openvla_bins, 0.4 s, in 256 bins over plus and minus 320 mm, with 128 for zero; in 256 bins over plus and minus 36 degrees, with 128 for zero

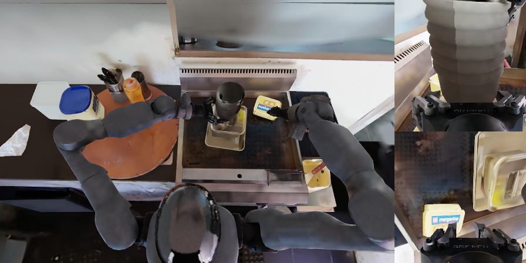R 327 -78 1005, -17 -9 98, -94 -29 -19, 31. L 137 -92 1048, 93 1 38, 17 89 -43, 93. Camera 1182, -2 -43 -90

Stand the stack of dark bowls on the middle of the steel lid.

128 128 128 128 128 128 78 136 131 129 128 127 130 129
